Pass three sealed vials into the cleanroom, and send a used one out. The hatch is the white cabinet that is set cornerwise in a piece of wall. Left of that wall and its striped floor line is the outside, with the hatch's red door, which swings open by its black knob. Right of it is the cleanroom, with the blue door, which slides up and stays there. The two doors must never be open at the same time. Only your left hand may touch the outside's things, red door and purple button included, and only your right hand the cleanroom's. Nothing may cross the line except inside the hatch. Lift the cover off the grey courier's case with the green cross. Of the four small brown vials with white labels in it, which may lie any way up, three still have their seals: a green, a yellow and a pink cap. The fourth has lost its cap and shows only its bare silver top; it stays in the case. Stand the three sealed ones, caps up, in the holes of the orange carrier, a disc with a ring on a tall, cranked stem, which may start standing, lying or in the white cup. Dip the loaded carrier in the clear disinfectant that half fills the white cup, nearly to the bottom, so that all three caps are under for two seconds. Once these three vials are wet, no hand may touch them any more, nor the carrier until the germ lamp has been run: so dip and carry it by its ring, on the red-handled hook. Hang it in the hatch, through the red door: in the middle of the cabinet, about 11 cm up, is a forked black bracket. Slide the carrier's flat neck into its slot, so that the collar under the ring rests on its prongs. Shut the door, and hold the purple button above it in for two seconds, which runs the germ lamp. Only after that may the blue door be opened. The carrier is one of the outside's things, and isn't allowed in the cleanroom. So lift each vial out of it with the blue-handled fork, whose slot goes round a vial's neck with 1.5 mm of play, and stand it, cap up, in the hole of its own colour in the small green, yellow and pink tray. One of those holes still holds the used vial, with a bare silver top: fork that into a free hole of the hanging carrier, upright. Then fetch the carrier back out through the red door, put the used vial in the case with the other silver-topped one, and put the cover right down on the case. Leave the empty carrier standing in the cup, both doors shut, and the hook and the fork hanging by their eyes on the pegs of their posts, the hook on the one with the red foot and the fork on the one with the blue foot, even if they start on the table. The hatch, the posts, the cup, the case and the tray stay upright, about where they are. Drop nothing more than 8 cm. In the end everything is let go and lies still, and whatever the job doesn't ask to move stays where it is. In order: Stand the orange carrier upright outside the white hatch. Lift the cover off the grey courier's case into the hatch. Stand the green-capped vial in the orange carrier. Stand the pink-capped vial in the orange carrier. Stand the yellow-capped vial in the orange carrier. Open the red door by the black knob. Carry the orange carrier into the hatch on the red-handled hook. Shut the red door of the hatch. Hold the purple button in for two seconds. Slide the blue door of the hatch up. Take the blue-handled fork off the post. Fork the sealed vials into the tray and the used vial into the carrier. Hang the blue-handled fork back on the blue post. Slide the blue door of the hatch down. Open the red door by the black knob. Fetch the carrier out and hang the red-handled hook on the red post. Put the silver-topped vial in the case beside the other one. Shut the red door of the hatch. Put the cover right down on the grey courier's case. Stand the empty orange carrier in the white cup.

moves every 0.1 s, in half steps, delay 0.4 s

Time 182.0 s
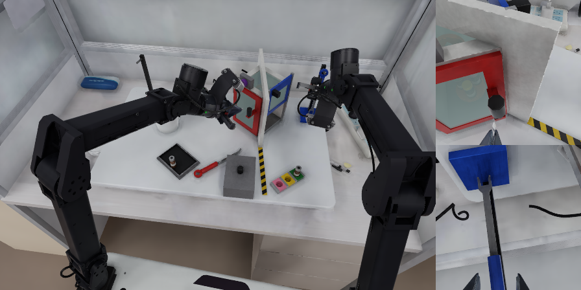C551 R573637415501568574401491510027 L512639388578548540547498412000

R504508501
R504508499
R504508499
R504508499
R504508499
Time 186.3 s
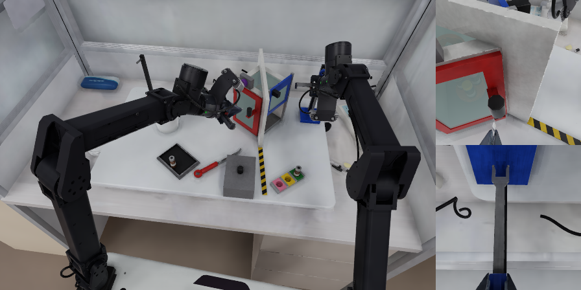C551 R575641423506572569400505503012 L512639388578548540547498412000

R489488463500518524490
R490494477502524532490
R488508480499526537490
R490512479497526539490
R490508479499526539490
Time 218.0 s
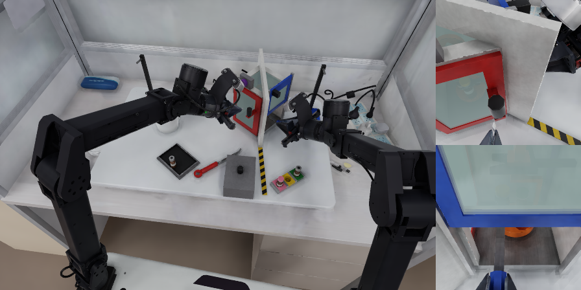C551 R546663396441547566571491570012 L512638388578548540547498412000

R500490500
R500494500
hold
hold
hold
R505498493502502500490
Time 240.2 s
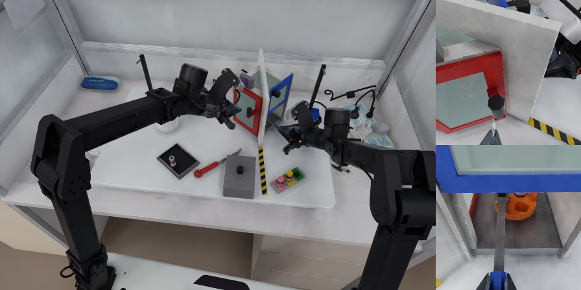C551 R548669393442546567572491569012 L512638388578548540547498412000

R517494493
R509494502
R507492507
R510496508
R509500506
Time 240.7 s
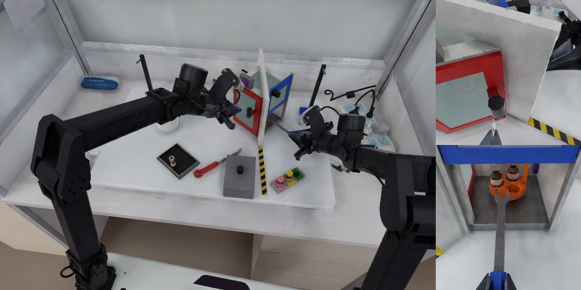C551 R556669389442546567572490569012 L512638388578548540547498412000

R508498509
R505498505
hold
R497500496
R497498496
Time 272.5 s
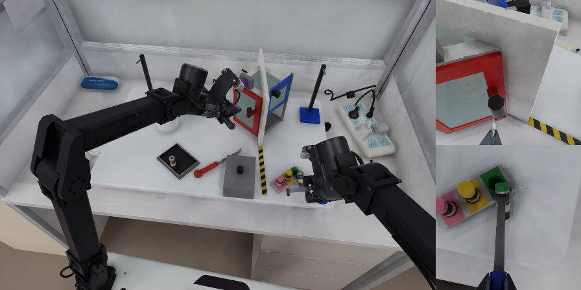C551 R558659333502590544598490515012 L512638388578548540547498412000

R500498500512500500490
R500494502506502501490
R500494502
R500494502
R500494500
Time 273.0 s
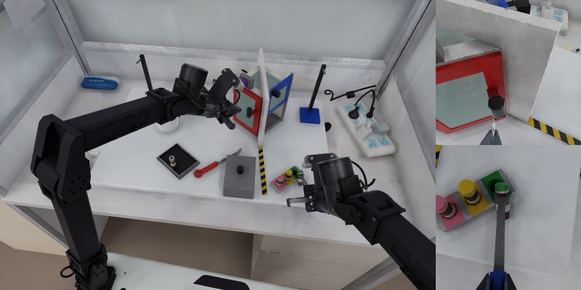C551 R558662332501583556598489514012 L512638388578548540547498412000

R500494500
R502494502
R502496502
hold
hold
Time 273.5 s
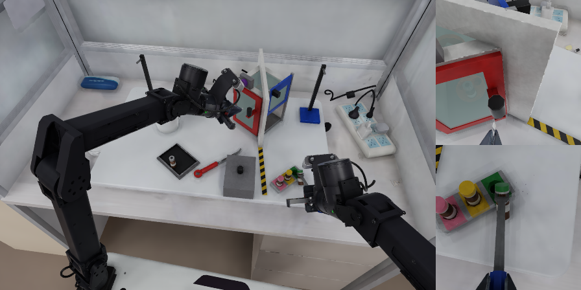C551 R558662332501582558599489513012 L512638388578548540547498412000

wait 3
R500502498510500500490
R499506496518500501490
R499512494523498502490
R497512496525498502490
R498512498527500501490
R498512500529500501490
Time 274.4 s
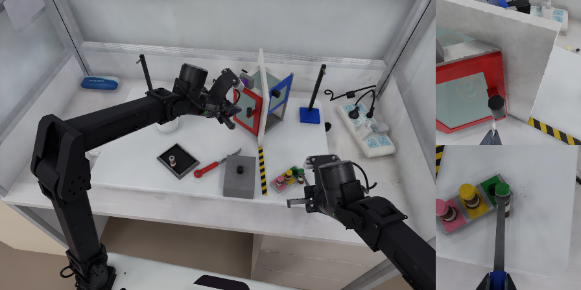C551 R558662332501579561599489512012 L512638388578548540547498412000

R498510500529500503490
R498508500529498503490
R498506502527498501490
R498504502525498502490
R497500505523500502490
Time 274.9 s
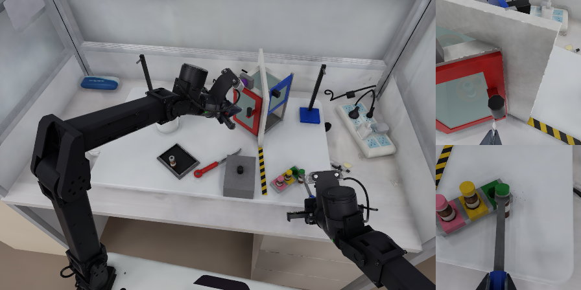C551 R558667330501566575599488510012 L512638388578548540547498412000

R497500505520500500490
R499494504514500501490
R498488502508498501490
R498486502
R498490500
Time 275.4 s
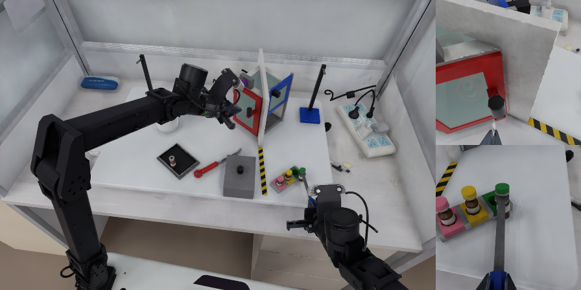C551 R558670331500551586599488507012 L512638388578548540547498412000

R496494499
R496498499
hold
hold
hold
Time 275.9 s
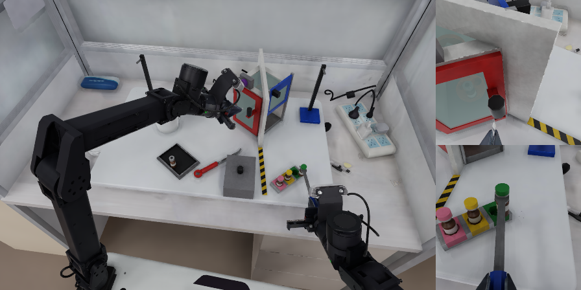C551 R558667332499546589599488507012 L512638388578548540547498412000

R503500506500486500490
R510500512500476500490
R509498515500466502490
R503494514502462502490
R495492507504472501490
R493492507504476499490
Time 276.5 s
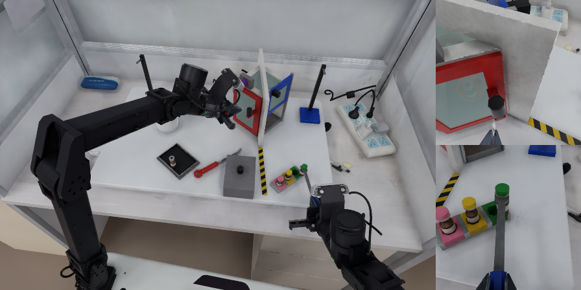C551 R560667332497547588599488510012 L512638388578548540547498412000

R499494508502476500490
R502494510502474502490
R495492505504480501490
R491498504504488501490
R489506506504494501490
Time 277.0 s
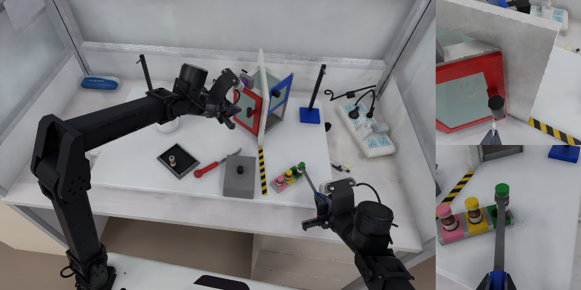C551 R563668335480548586595489528012 L512638388578548540547498412000

R493506505
R494504501
R496500499
R495502497
R495504497
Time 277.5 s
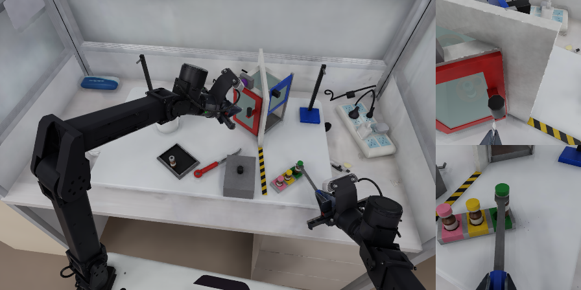C551 R564668337473547584593489536012 L512638388578548540547498412000

R495504497
R496502499
hold
hold
hold
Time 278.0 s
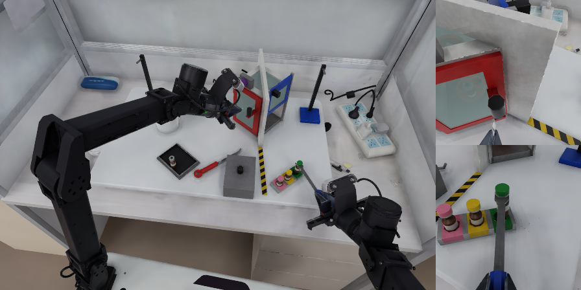C551 R563668337473546584593489536012 L512638388578548540547498412000

hold
hold
hold
R500502500
R500506498498498500490
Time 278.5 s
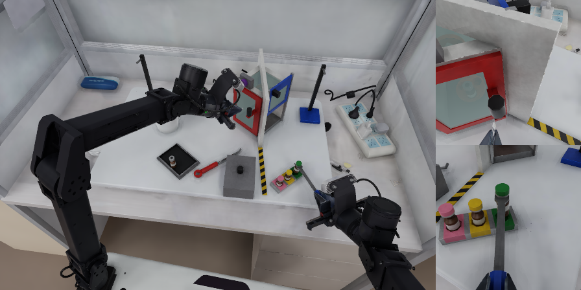C551 R563668337472546584592489537012 L512638388578548540547498412000

R500504498
hold
hold
hold
hold
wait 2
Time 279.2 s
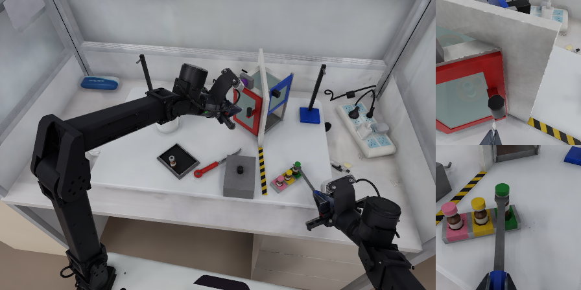C551 R562669337471546584592490538012 L512638388578548540547498412000

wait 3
R500500502
R502500502
hold
R500496502
hold
hold
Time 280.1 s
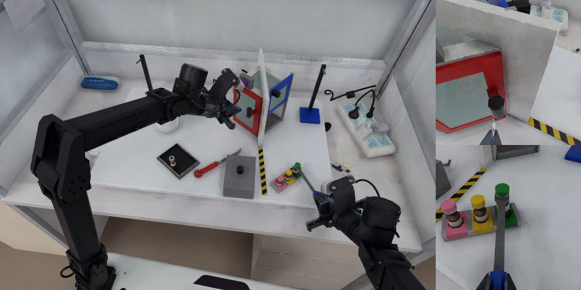C551 R563669337471547583592490538012 L512638388578548540547498412000

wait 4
R500504502
R500508502
R500510500
R500512498
R499510496
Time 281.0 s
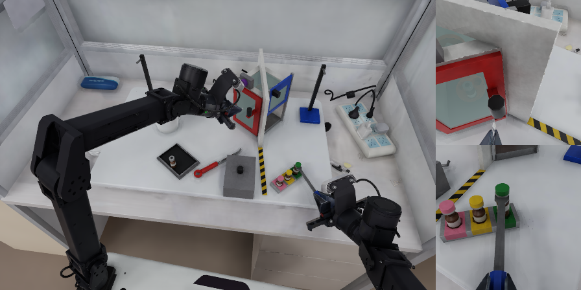C551 R563669337471547584592490538012 L512638388578548540547498412000

R499506496
R500506498
R500506498
R499506496
R500504498
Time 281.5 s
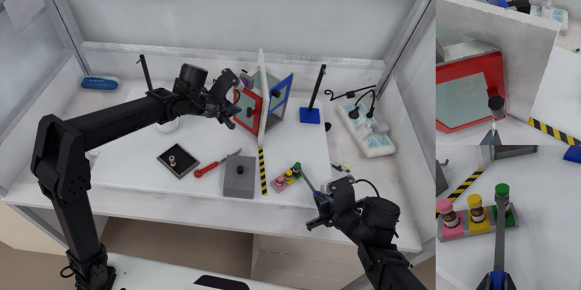C551 R563670337471546584592489538012 L512638388578548540547498412000

hold
hold
hold
hold
R500506500
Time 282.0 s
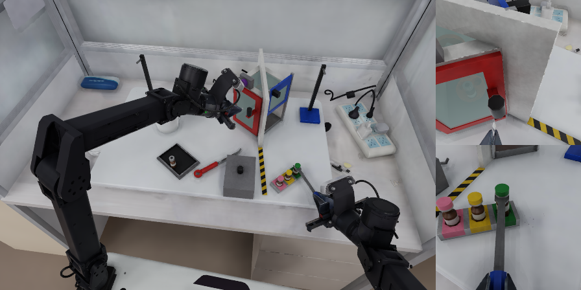C551 R563671337471546584592490538012 L512638388578548540547498412000

R500510500
R500512500
R500510500
R500506500
hold
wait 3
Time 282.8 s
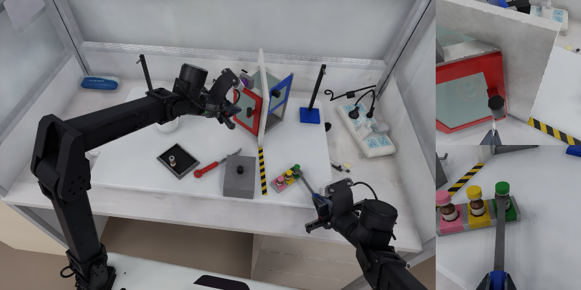C551 R563673337471546584592490538012 L512638388578548540547498412000

R503504493
R504504487
R505502483
R504502479
R502504479
R503506481
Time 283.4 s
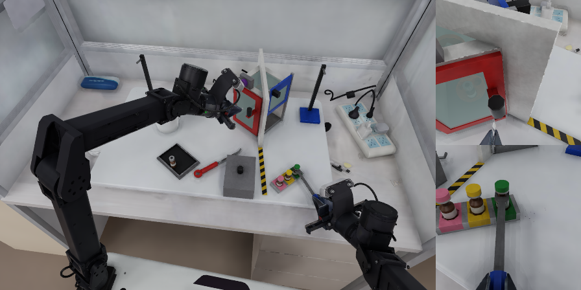C551 R563673336471546584592489538012 L512638388578548540547498412000

R503506481
R503504481
R503504481
R501504486
R499506492
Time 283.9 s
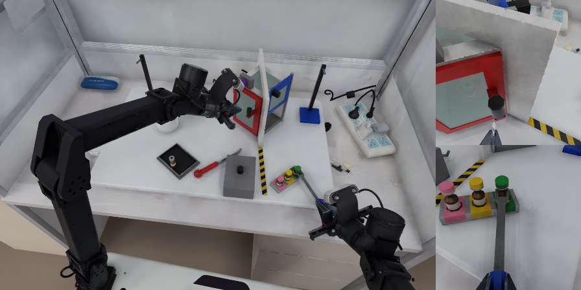C551 R565673333471545584592489537012 L512638388578548540547498412000

R497506496
R499504496
R499504496
R497504496
hold
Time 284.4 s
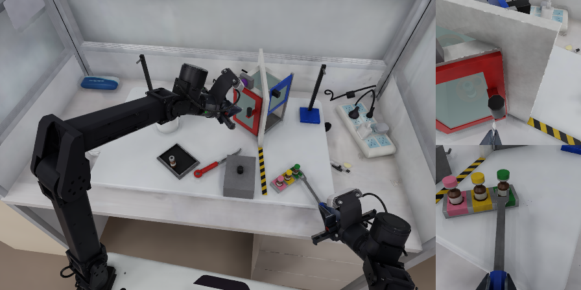C551 R566673330471545584592489537012 L512638388578548540547498412000

hold
hold
R500466500
R500430500
R498426525500494498490
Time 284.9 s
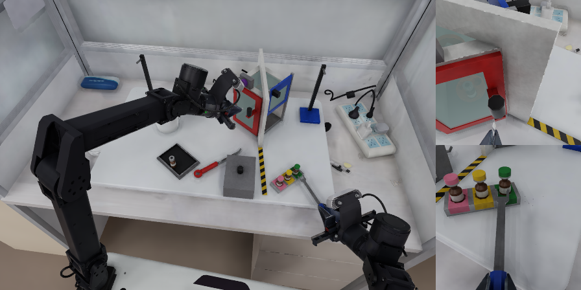C551 R565673330471546584592490538012 L512638388578548540547498412000

R496448545496486499490
R495482562495478497490
R493498570499474496490
R493504570501476496490
R491498573505476495490
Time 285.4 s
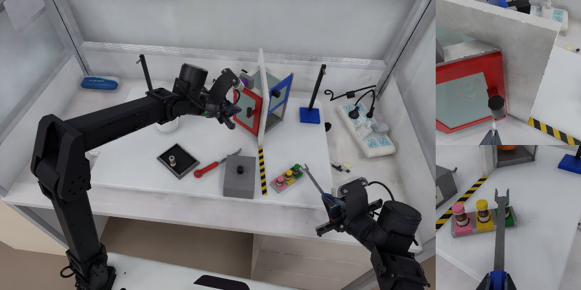C551 R565662333469546583591489540012 L512638388578548540547498412000

R491500575505474495490
R493502570504474497490
R492506569502474498490
R490510569502472498490
R489514563499474496490
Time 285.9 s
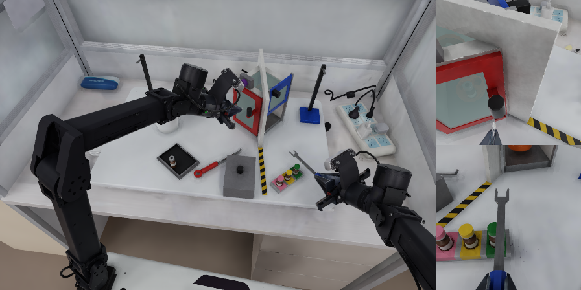C551 R565664349456551574582490556012 L512638388578548540547498412000

R490520559499474496490
R493522552498476498490
R493522542498480500490
R493514526500484500490
R493514516500488500490
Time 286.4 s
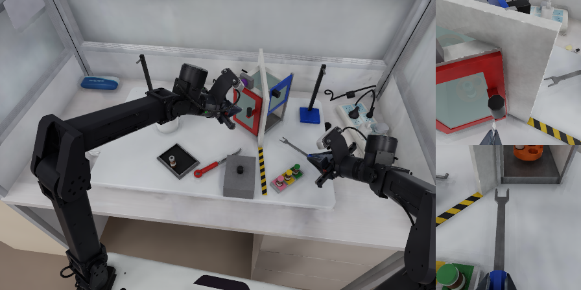C551 R564668369443553563568488572012 L512638388578548540547498412000

R494516511500490502490
R496516509500492502490
R495512507500494502490
R495504505
R494504503
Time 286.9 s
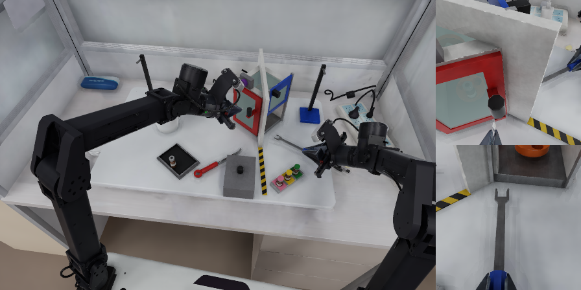C551 R564673376438555556561488578012 L512638388578548540547498412000

R494506501
R496508501
R496510499
R496506499
R496500499
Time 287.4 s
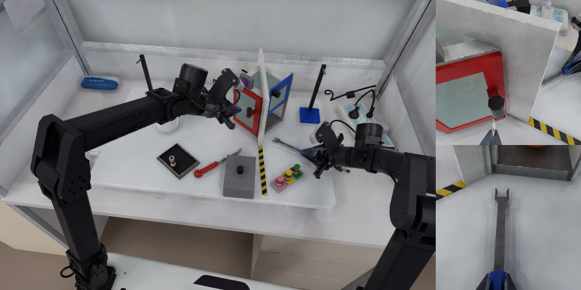C551 R564677378437556554559489580012 L512638388578548540547498412000

R496498499
R496498499
R496498499
R496498499
hold
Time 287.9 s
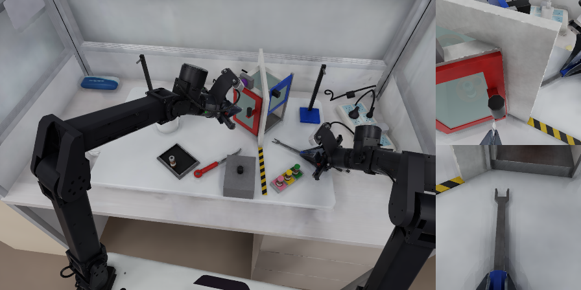C551 R564678378437555555559489580012 L512638388578548540547498412000

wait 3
R500500500500500500514
R500500500500500500513
R500500500500500500510
hold
hold
